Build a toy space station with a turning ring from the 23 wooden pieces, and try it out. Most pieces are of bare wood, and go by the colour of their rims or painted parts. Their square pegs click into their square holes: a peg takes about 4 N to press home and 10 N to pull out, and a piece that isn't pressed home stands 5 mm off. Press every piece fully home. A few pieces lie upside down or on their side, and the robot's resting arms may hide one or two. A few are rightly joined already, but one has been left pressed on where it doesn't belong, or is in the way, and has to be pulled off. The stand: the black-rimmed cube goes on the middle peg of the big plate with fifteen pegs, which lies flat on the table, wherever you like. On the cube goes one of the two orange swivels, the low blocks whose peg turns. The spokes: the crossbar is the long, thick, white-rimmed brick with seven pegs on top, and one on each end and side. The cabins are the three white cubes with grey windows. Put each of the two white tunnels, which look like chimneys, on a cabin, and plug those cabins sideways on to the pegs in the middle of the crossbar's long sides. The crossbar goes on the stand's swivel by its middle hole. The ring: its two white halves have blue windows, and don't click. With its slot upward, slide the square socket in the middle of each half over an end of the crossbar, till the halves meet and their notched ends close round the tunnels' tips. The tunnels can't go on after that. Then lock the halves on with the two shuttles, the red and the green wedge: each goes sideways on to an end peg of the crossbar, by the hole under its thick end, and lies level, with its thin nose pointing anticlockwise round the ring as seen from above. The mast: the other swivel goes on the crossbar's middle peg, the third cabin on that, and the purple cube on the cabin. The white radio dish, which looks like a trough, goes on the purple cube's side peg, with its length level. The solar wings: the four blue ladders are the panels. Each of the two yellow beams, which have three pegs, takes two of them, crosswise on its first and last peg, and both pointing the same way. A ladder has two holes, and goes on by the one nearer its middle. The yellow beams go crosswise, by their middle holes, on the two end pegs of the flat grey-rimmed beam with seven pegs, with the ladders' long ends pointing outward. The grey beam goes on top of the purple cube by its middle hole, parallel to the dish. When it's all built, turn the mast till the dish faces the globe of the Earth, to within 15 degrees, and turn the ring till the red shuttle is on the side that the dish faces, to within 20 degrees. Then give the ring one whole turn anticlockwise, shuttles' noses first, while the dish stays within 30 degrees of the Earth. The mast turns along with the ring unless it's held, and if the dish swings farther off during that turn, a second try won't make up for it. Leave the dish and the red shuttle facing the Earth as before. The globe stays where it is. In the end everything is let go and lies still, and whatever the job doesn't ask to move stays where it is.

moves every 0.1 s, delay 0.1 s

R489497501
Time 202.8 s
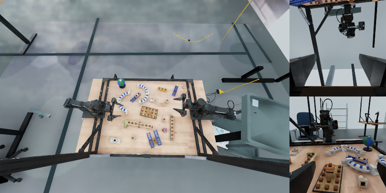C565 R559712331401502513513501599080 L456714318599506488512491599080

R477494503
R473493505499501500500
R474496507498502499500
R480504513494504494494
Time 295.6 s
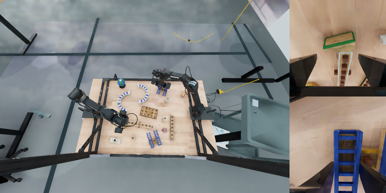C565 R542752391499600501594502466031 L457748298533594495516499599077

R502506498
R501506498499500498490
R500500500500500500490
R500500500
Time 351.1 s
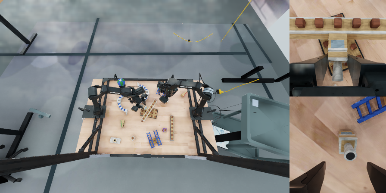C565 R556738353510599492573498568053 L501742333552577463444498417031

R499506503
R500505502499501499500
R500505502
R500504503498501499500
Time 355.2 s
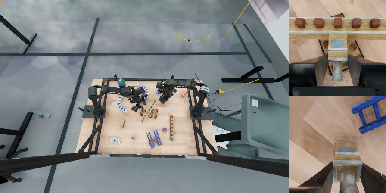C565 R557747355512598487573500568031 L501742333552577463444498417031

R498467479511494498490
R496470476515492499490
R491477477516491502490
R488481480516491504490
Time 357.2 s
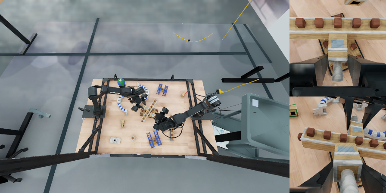C565 R520730310434559547548485586031 L501742333552577463444498417031

R495513485502498519490
R499515490502499520490
R508516502502501519490
R514517512502503518490
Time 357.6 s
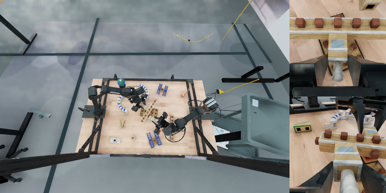C565 R518735305420537547548494587031 L501742333552577463444498417031

R510511511502503511490
R508506511501502506490
R508505513501502503490
R509506514501502504490
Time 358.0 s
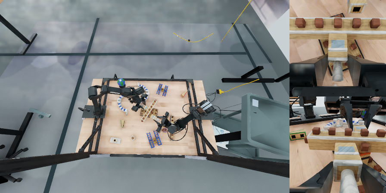C565 R522739309417524550552500586031 L501742333552577463444498417031

R507504511502502503490
R506503509501501502490
R505503508501501502490
R504503506
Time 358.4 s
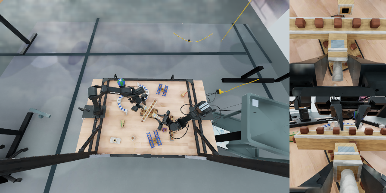C565 R525740313417520552553501585031 L501742333552577463444498417031

R503502505
R503502505501501501490
R503502505
R503501504
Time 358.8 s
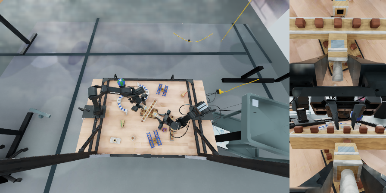C565 R526741315417518553554501584031 L501742333552577463444498417031

R503501504
R501501502
hold
hold
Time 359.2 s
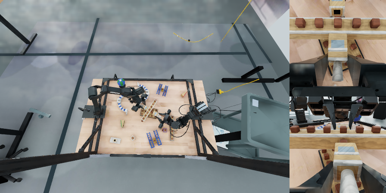C565 R527741316417518553554501584031 L501742333552577463444498417031

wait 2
R498499500
R496498501501500501490
R496499502
R497499502
R497500502
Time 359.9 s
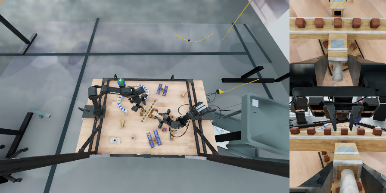C565 R526740317417516554554500584031 L501742333552577463444498417031

R496500502
R497500502
R497499502
R497500503
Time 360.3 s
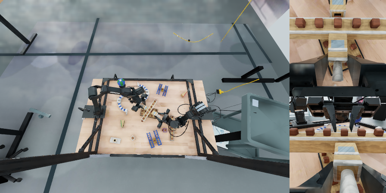C565 R525740318417517554554501584031 L501742333552577463444498417031

R498499502
R499498501
R499499499
R498500499
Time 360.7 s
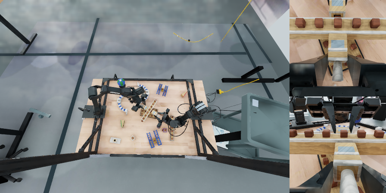C565 R524740318417517554554500584031 L501742333552577463444498417031

R499501500
R499502501
R500502501
R501502502
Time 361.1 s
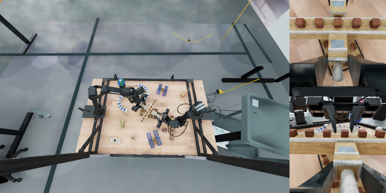C565 R523740318417516554555501584031 L501742333552577463444498417031

R501500502
R501500503
R501500502
R501499501
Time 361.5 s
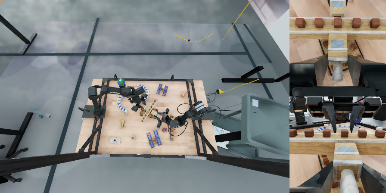C565 R523740319417517553554501584031 L501742333552577463444498417031

R499499502
R497500503
R496499503
R496500503
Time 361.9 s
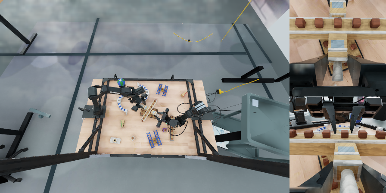C565 R523740319417517553554500584031 L501742333552577463444498417031

R496500502
R497500502
R497500503500501501490
R496499503
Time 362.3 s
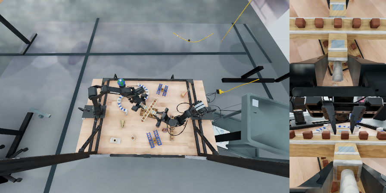C565 R522740320417517553554500584031 L501742333552577463445498417031

R497499502
R500500500
R500500500
hold
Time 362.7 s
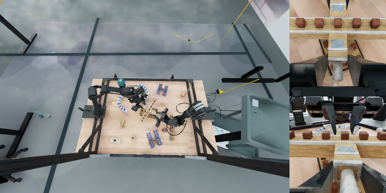C565 R521740320417516554555500584031 L501742333552577464444498417031

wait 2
R501500500
R503500498500500499490 L501501500
R503500498500500499507 L501500501500499500507
L499500501
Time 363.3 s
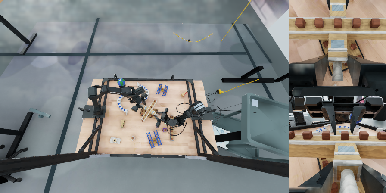C565 R521740320417516554555500584031 L501742333552577463444499417031

R501501500500500500525 L499500501500500501525
R500501500500500500524 L499501501500500501524
R500500501500500500516 L499500501500500500516
L499501501
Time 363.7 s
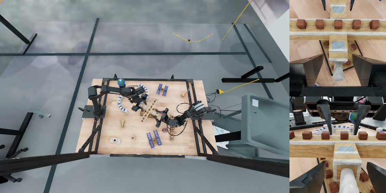C565 R522740320417517554555500584053 L501741333552577463444498417054

hold
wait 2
R506492496 L497491502
R512485492 L494481504
R515482491 L493475505
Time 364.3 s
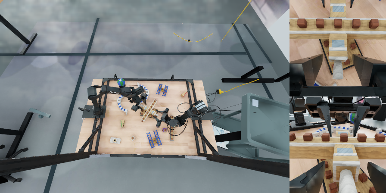C565 R523738319417516554555500584054 L501740333552577463445498417055

R515481492 L492475505
R515486508501501498500 L497479500504503501500
R516491525502501496500 L504483495509507502500
R515494533502501495500 L506485492510509502500
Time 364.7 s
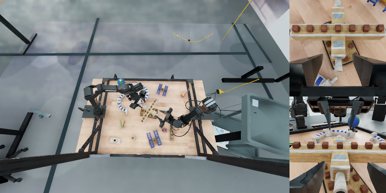C565 R529732319418517555555499583054 L499730334551578464442500418055

R514497532502501493500 L504489492510509502500
R513499534502502492500 L503492492510509502500
R513501533502502491500 L503494493509509502500
R510502533500501490500 L502495493509509502500
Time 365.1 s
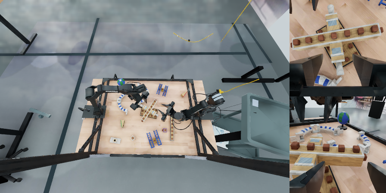C565 R535730333421524557557492582054 L501726331544584469432510428055

R508504535499502488500 L501496492510510502500
R506505531499502489500 L501497492509509502500
R502503531497502488500 L500497492510510502500
R500501534494503486500 L500497490511512502500
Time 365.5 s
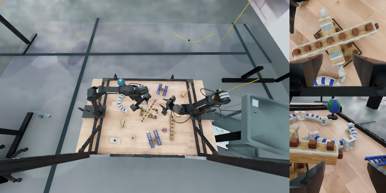C565 R538732346428536559557485580054 L501724328538589475422516439055

R499500526495502490500 L500498493509509502500
R496498524494502491496 L500499493509510502500
R493495530491503489500 L499499492511512503500
R495496522493502492500 L499500493508509502500
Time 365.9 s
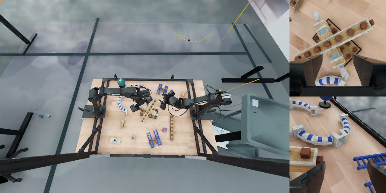C565 R537732357436552557558483580053 L501723325532593481414521454055

R492495520492502492500 L499500493508509502500
R488493526490503491500 L499501492509511503500
R491492522491503493500 L500500493508509502500
R489495519491503494500 L500500494508509501500
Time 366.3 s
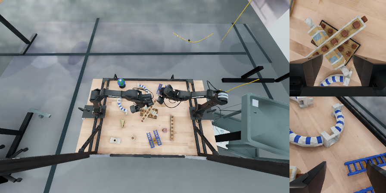C565 R534730367446566551559486580051 L501723321527596488407523471055

R484493524489504493500 L499501493509511502500
R487493521491504495500 L499501494508509502500
R485496520491504495500 L499502494507509502500
R480499523489504494500 L499502494509510502500
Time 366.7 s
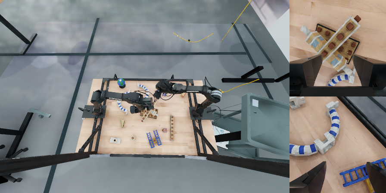C565 R529728375454577545562492578051 L501724319524597495404523486055

R481497522490504495500 L499502493508510502500
R480503520491504495500 L499502494508510503500
R476508521491505494500 L499503494508510503500
R477508520491505495500 L499503494508510502500
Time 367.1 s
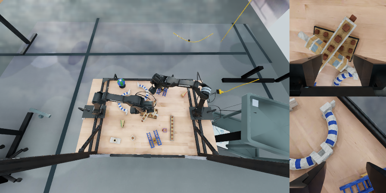C565 R520729384463585536566497575051 L500724316520598502402520501055

R477513515492504496500 L499504494508511502500
R475519514493504495500 L499504494508511503500
R476520512494503496500 L499504494508510503500
R477523508495503496500 L500504493508510502500
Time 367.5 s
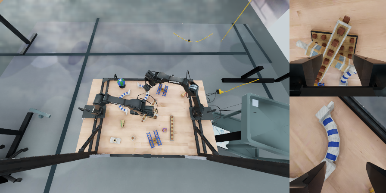C565 R511735390470591528571501571051 L500726313518598510403516518055

R478524504497502497500 L500504494507509502500
R481522502498502497500 L499505494506509502500
R487516502 L500503496505507502500
R494507501 L500506494508510503500
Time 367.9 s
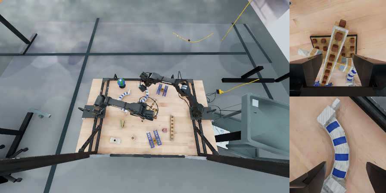C565 R503745392475594525572501569051 L500727311517597517406511532055

R499502501 L500509492509512503500
L499507493507509502500
L500507496505506501500
L500506498504505501500
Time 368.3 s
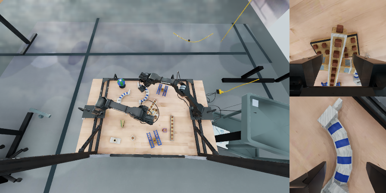C565 R502746392475594525572501569051 L500730308516596524411504545055

L500507497504504502500
L500506497503504502500
L500505498502503501500
L499505498502503501500
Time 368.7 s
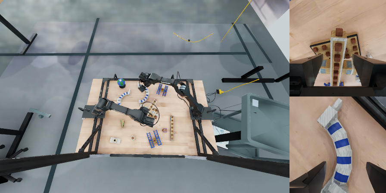C565 R502746392475594525573501569051 L500732307516595527413500550055

L500506498503504501500
L500505498503504501500
L500503498
hold
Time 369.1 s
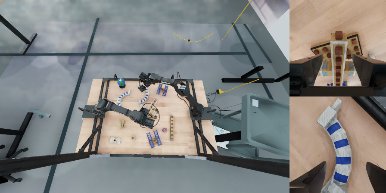C565 R502746392476594525573501569051 L500734306516594529416498554055

hold
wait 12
R499509501 L501509501500500499500
R497515503 L502516502499500498500
R497516502 L502515501
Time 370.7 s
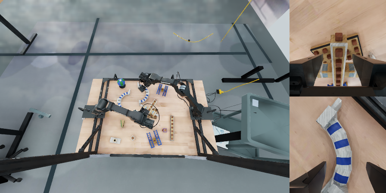C565 R502747392475594525573501569051 L500736307517594530416498554055

R499513502 L501511501
R498509501 L501510501
R499509501 L501509501
R499507500 L501508501
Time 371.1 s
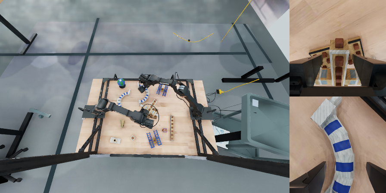C565 R501753393476594525573501568051 L500741307518594529416499554055

R499506500 L501506500
R499505501 L500505499
R499506501 L500505500
R499505501 L500505500
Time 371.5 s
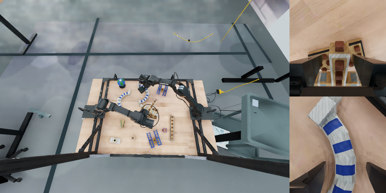C565 R501755393476594525573501568051 L500743308518594529416499554055

R499504500 L500504500
R500504500 L501503500
R500503500 L500502500
hold
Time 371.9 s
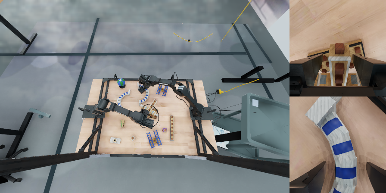C565 R501756393476594525573501568051 L501745308518594529416499554055

R500500500499500500460 L500500499500500500460
R500500500499500500460 L500501499500500500460
R499500500500500500462 L500500500500500500460
R499500500500500500474 L500500500500500500470
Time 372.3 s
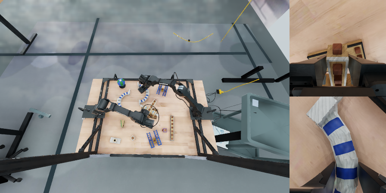C565 R501756393476594525573501568027 L501745308518594529416499554032

R500500499500500500474 L500500500500499500470
R500500499500500500474 L500500500500500500470
hold
hold
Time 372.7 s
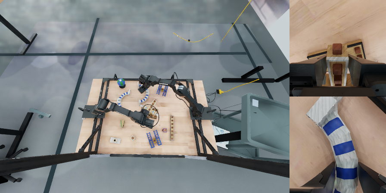C565 R501756393476594525573501568027 L501745308518594529416499554032

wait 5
R500489500
R500477501
R505466505500499500490
R511462511
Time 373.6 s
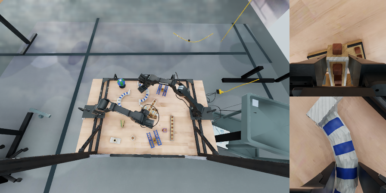C565 R501751393476594524573500569027 L501745308518594529416499554032

R520458513500496499490
R526456514499494498490
R531455511499491498490
R533455507499489499490
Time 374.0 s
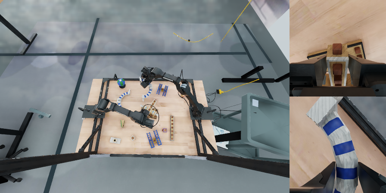C565 R509735399477595522568500573027 L501745308518594529416499554032

R532458500499486499490
R531458495500484499490
R526465488500482500490
R520474484500481501490
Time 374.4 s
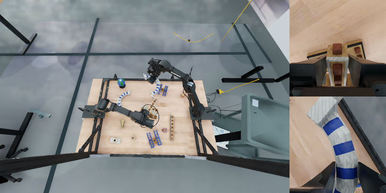C565 R522718398474595516553500585027 L501745308518594529416499554032

R511488479500480501490
R505497475501480501490
R498508472501481501490
R492517471501482501490
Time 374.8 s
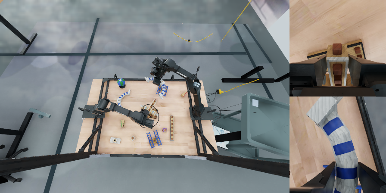C565 R525713389470595508527501596027 L501745308518594529416499554032

R492513480500488501490
R492516482500491501490
R491520480500491502490
R489525476500490501490
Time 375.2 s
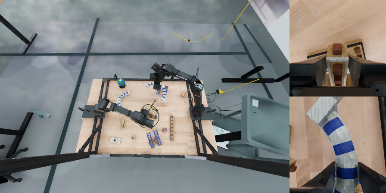C565 R522720380468595503511501599027 L501745308518594529416499554032

R489525476500491501490
R490526478501493501490
R492525480500494501490
R495516487500496500490
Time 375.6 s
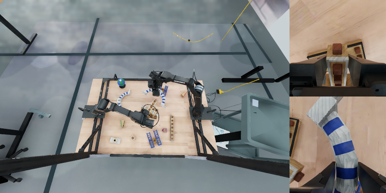C565 R518731371467594499499501600027 L501745308518594529416499554032

R496512489500497500490
R496512490
R497513490500498500490
R497510492
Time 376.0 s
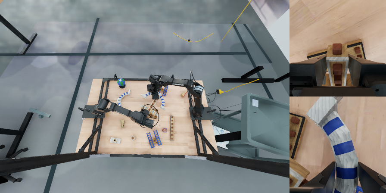C565 R517737365467594497494501600027 L501745308518594529416499554032

R498508494
R498506496
R498505496500499501490
R499504497
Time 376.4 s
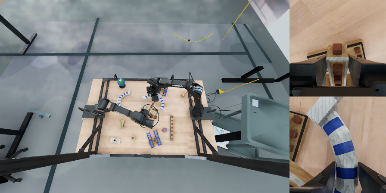C565 R516740363467594497493501600027 L501745308518594529416499554032

R499504497
R499504496
R499503497
R498502498500499500490
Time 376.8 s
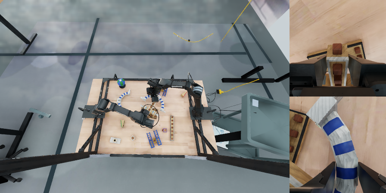C565 R516742362466594497493501600027 L501745308518594529416499554032

hold
hold
hold
hold
